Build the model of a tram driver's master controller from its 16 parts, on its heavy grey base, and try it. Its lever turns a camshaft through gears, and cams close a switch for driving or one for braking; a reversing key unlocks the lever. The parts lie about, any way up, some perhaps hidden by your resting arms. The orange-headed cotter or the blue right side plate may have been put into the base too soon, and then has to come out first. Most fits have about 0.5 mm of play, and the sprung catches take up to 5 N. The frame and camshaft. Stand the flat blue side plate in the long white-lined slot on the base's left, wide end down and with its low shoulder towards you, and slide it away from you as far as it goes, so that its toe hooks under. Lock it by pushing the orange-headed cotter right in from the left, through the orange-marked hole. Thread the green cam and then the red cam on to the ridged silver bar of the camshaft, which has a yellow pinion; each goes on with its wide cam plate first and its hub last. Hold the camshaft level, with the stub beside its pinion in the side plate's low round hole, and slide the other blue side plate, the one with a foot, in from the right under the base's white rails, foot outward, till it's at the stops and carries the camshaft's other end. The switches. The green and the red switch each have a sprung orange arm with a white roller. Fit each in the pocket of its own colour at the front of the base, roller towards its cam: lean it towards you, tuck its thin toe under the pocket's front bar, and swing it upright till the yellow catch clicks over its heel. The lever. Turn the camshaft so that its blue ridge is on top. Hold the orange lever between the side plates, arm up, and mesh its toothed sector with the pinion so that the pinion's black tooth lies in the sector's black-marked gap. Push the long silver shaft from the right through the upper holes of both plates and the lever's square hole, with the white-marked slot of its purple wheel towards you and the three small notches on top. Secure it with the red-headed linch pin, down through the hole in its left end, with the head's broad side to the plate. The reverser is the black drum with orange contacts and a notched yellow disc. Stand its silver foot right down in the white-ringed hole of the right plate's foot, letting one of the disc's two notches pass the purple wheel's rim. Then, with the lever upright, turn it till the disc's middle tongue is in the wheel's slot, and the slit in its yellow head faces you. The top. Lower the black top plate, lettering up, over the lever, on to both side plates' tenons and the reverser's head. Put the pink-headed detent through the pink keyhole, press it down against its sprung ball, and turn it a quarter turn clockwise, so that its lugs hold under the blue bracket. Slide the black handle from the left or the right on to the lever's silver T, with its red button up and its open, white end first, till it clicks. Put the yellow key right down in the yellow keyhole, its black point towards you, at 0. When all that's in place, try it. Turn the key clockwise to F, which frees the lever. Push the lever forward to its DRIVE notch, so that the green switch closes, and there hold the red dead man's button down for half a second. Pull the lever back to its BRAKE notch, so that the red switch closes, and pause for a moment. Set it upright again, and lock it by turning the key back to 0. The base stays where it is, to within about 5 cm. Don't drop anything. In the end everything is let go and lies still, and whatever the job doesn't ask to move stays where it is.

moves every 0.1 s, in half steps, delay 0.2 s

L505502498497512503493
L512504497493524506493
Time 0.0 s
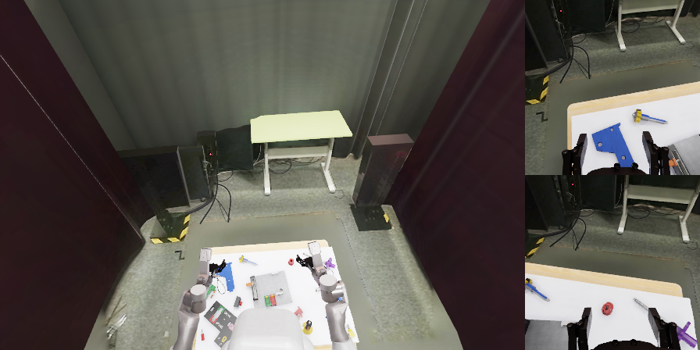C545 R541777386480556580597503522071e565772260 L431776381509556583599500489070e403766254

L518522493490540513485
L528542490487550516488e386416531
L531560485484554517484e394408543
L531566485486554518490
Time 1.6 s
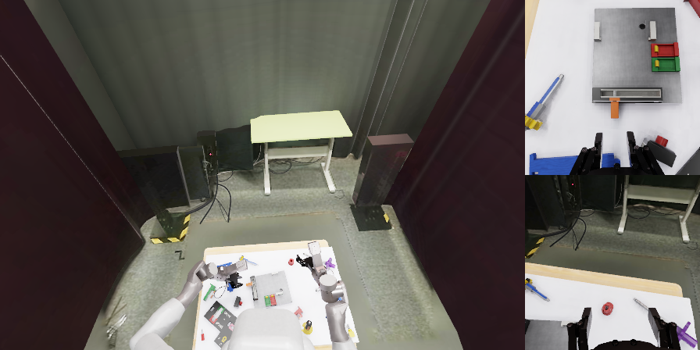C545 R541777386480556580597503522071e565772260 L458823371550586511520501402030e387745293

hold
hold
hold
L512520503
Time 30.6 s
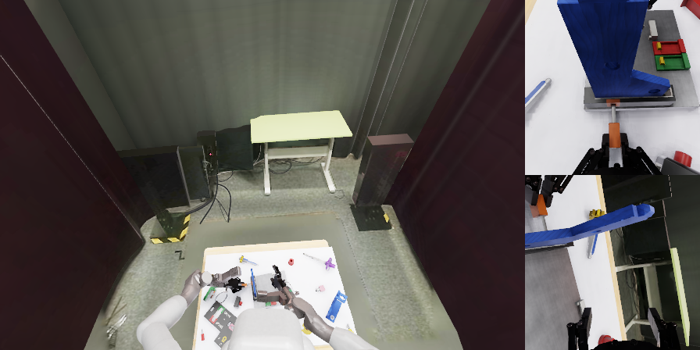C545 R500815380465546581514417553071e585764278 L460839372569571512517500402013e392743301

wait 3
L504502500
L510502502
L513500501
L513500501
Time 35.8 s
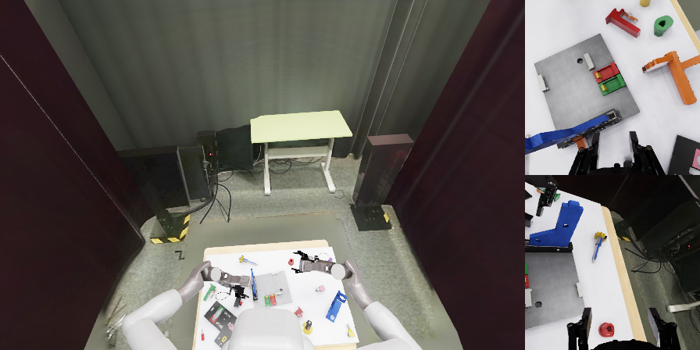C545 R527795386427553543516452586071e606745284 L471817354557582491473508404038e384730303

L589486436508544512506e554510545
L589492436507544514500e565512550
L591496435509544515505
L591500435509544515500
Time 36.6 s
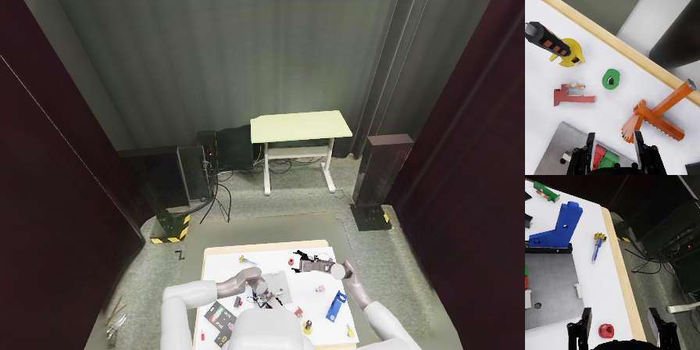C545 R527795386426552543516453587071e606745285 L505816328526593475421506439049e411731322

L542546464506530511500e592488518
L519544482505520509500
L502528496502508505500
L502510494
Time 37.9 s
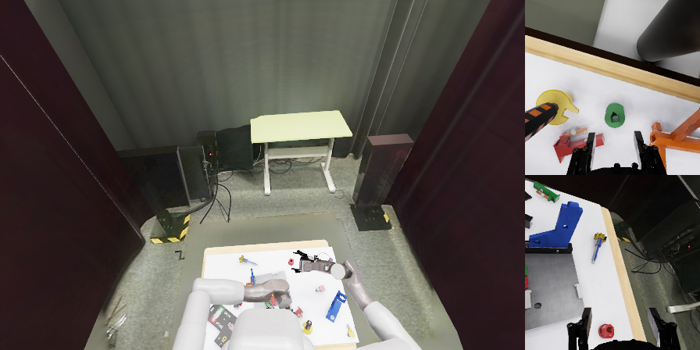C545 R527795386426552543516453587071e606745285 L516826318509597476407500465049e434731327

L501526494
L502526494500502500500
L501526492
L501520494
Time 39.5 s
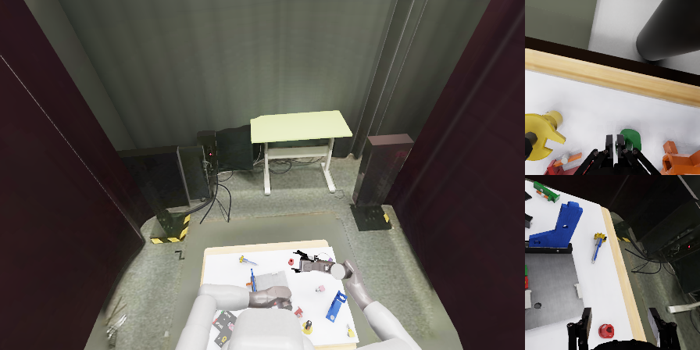C545 R527795386426552543516453587071e606745285 L517839316508597475405500470002e439737324

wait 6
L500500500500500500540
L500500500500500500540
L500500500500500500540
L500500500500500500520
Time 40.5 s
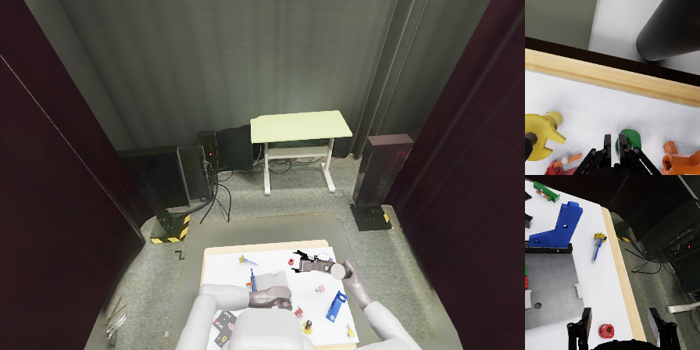C545 R527795386426552543516453587071e606745285 L517839316508597475405500470018e439737324

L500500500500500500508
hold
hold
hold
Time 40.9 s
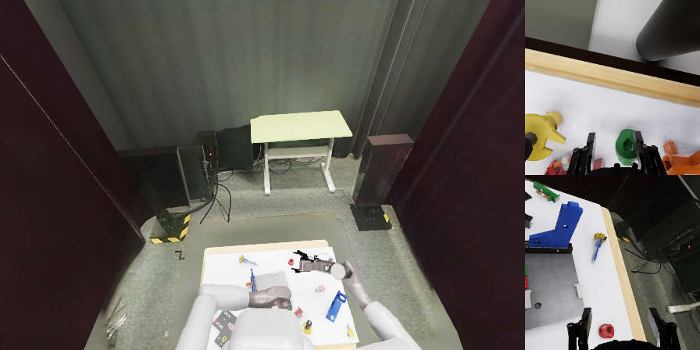C545 R527795386426552543516453587071e606745285 L517839316508597475405500470048e439737324

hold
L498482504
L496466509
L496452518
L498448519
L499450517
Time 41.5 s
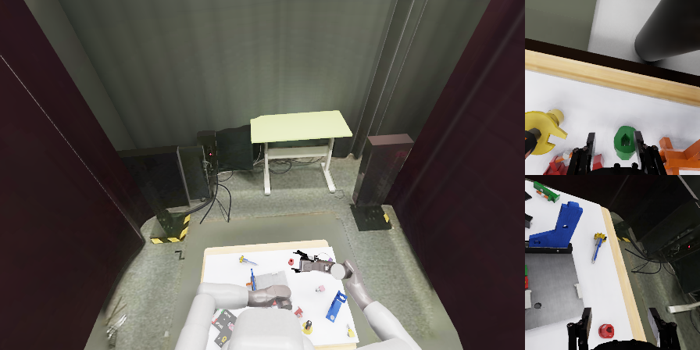C545 R527795386426552543516453587071e606745285 L517835316508596475404500470049e438735325

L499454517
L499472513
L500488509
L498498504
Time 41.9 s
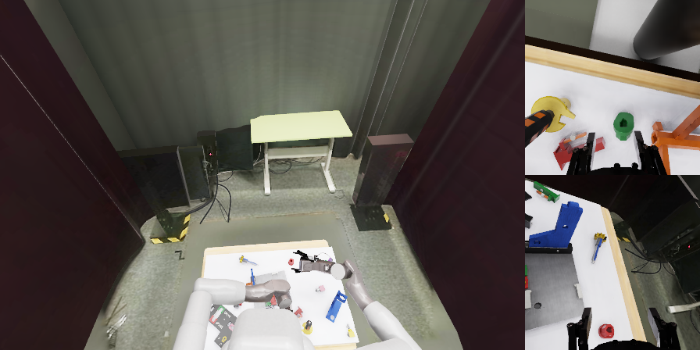C545 R527795386426552543516453587071e606745285 L516827318508596475404500470049e435731327

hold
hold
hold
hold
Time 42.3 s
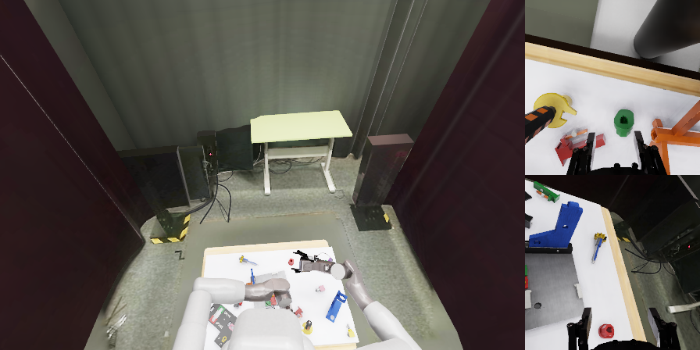C545 R527795386426552543516453587071e606745285 L516826319508597475405500470049e433730327

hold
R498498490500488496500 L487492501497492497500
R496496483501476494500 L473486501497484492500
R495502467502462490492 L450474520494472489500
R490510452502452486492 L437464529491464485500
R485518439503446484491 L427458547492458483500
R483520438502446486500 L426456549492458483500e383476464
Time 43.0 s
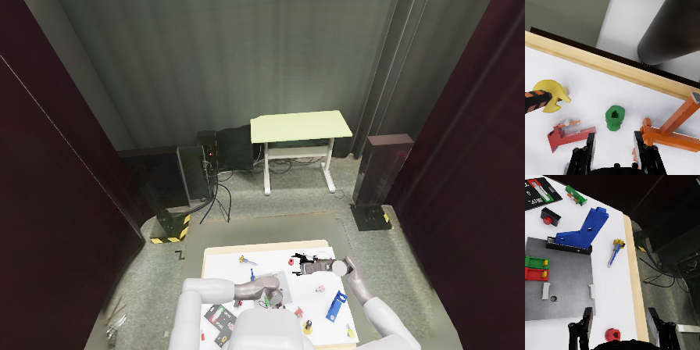C545 R525795381422556530499452588068e606744288 L511823320515595473408503460049e425729326

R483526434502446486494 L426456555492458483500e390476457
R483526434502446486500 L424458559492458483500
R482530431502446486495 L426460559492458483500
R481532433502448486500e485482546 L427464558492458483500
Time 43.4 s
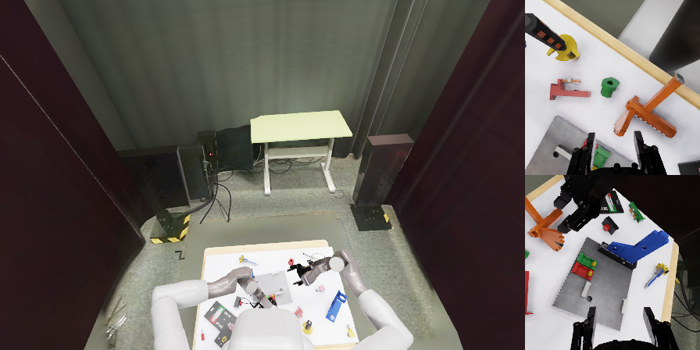C545 R522801365425566495455454577058e602744295 L495813331536590475428510432049e399725318

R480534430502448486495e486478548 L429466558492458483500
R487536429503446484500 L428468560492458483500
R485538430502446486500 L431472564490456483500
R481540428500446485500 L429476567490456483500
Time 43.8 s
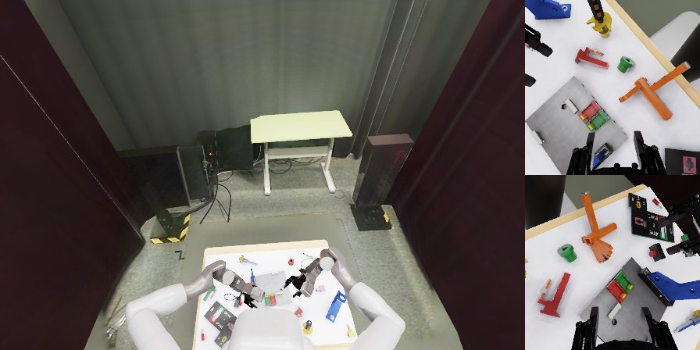C545 R519808350439573469425460553052e598742304 L481805343553583483453513413049e384722307

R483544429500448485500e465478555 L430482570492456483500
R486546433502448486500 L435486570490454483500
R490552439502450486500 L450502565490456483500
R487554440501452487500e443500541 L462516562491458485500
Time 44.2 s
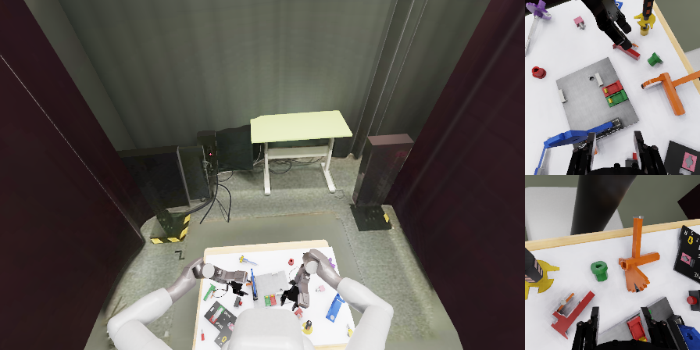C545 R516817335463579451407469520051e591741312 L468800356567574497484510402049e376721298

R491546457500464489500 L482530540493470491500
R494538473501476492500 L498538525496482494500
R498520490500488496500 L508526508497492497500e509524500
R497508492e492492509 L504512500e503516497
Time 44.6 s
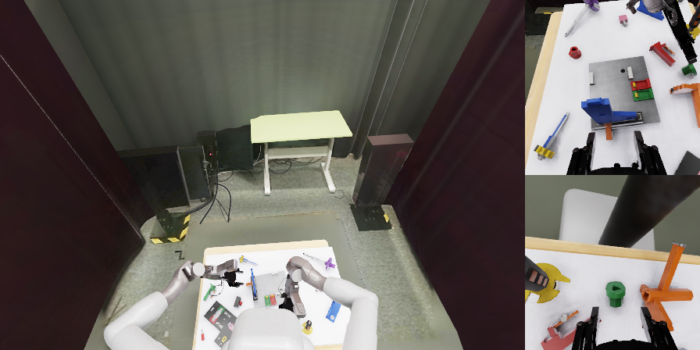C545 R514827325485581444403476492051e582741319 L462802367573568511510506401049e375723295

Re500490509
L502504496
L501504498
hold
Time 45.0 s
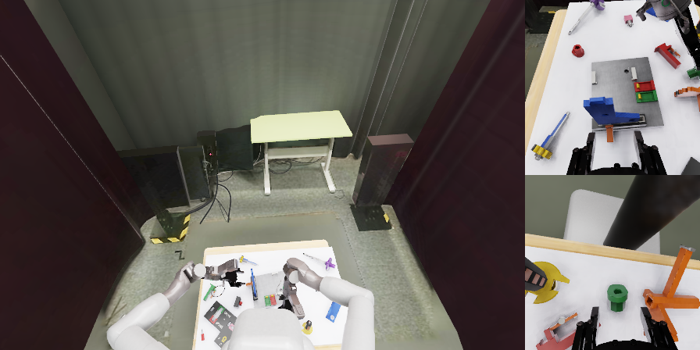C545 R514829324488581443403477488051e579741320 L463804368573567513513505401049e376725295

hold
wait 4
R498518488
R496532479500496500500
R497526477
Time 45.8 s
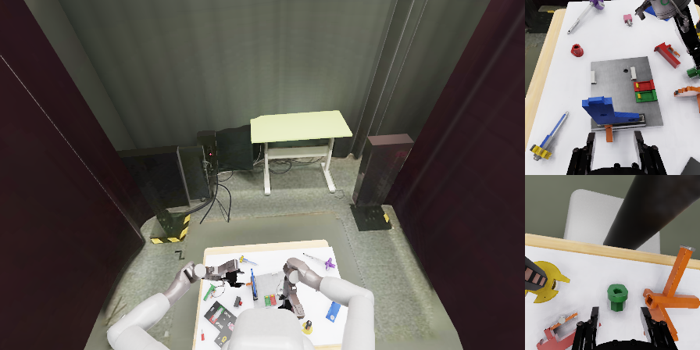C545 R514829324488582443403478488051e579741320 L463805368573567512512505401049e376726295

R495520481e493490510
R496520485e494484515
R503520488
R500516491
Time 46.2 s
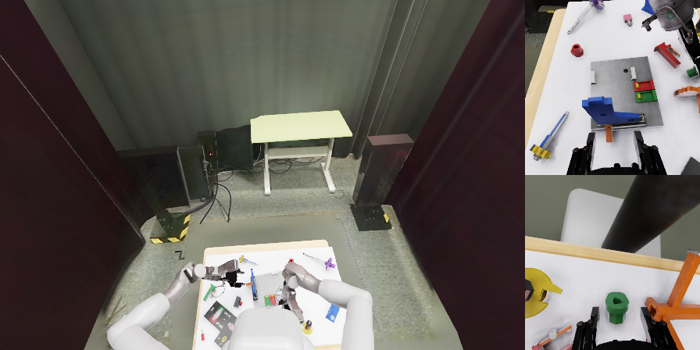C545 R512835320488581443404477487051e577742320 L463805368573567512512505401049e376726295

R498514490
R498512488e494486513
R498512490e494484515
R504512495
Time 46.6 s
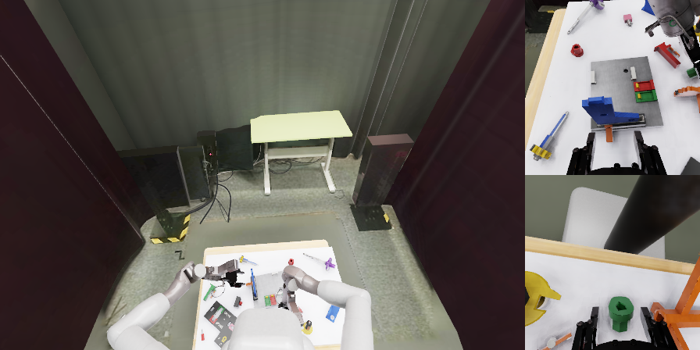C545 R512838318488581443404477487051e576742321 L463805368573567512512505401049e376726295

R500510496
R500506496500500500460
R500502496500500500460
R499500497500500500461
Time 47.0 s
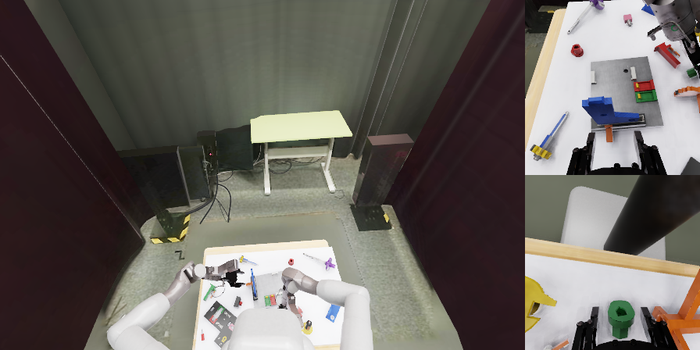C545 R512840317489581443403478487045e575741322 L463805368573567512512505401049e376726295

R499500497500500500467
R501500498500500500467
R501500498500500500467
hold
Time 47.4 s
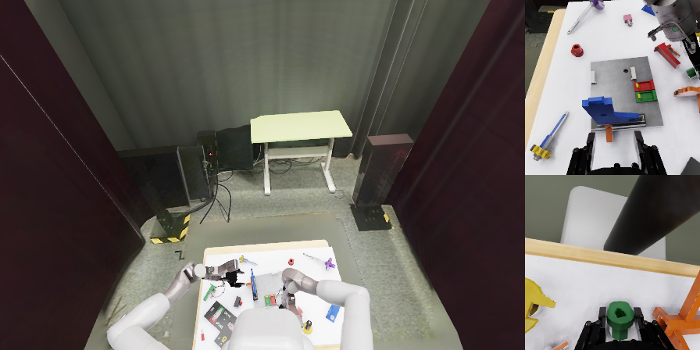C545 R512840317489582443403478487034e576740322 L463805368573567512512505401049e376726295

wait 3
R500482500 L499498502493488497500
R500466500 L499496506487476494500
R499446506502502501490 L495498515477460492500
R501436507503502503490 L494502524470448489500
R499420528507510509490e547438512 L492508529466442487494
R497408547510520513490e559430504 L492512529467440486494
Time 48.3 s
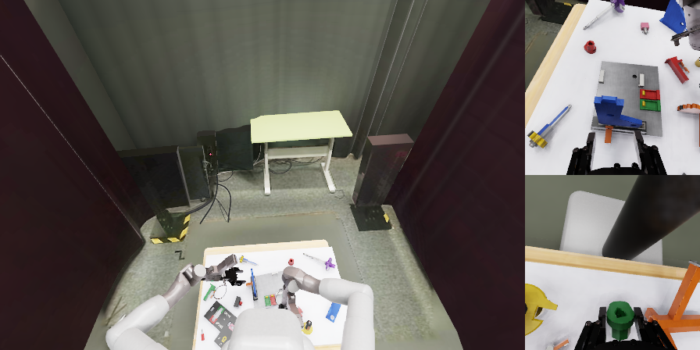C545 R512833316488581443403477488034e580736323 L462804371573566520534492406049e376727293

R500402574513526515490 L493516532467440486494
R496402583514528517490 L495518531464442487500
R493406591516530518490 L495518533466442487500
R492410593516532518490 L494518534467442486500e522546494
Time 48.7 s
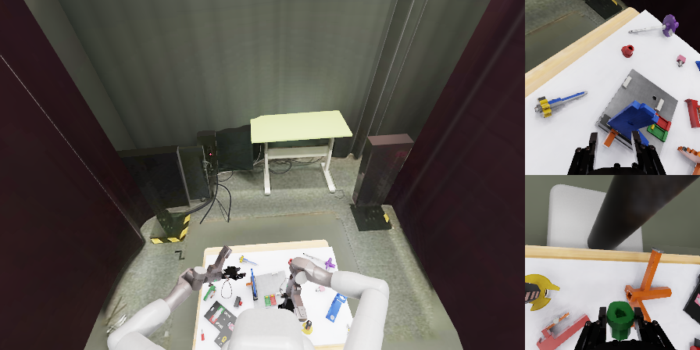C545 R511815326473583451405469500034e590725322 L460807378567565536568466435042e377731291

R495414596515532520490 L494522534467442486500e530550496
R494416598517532521490 L496524535467440486500
R495424602517534521490 L496526535466440487494
R493428602516534522490 L497524536467442486494
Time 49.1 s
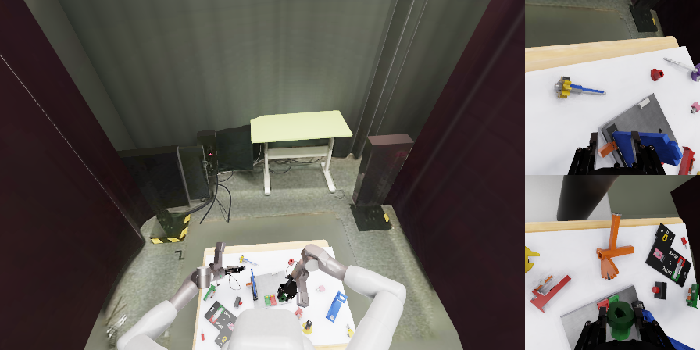C545 R510798344453582468412456517034e599718318 L458811386555570546583448479042e381739291

R495450596515534520490 L497526538467442486500
R498468589515534520490 L496528540467442486500
R499498556511524516490e511522481 L498532539467442486500
R502522529507516509490 L497534538469440486500
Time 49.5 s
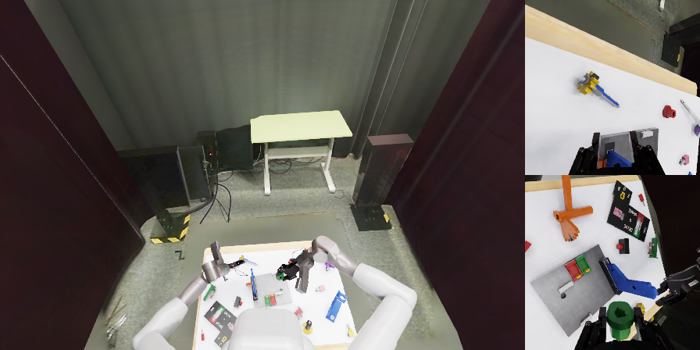C545 R508786364436576491426441531034e604716314 L457816393541577549576441529036e390746294

R500520509502508505490 L499536537471444487500e579536528
R502508501 L502538536471448487500e585532530
L505538524477458488500
L504532515484472491500
